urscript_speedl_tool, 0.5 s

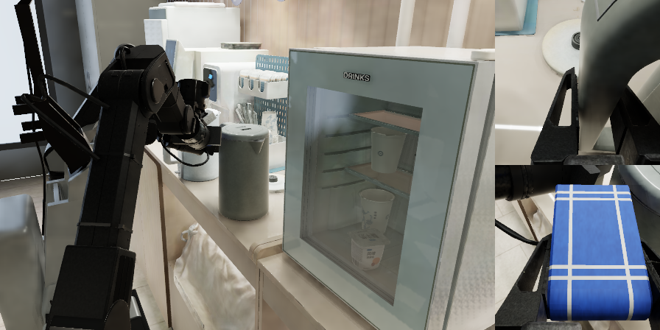R -107 267 938, 8 41 91, 100 0 -9, 52. L -59 344 1120, 81 34 48, 51 0 -86, 19. Camera 494, 0 33 94, 100 -1 0

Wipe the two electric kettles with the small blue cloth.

speedl(in_tool([-0.062, 0.024, 0.036, 0.01, 0.03, 0.00]), a=5) # right
rq_move(225) # right
speedl(in_tool([0.000, 0.000, 0.000, 0.00, 0.00, 0.01]), a=5) # left
rq_move(255) # left
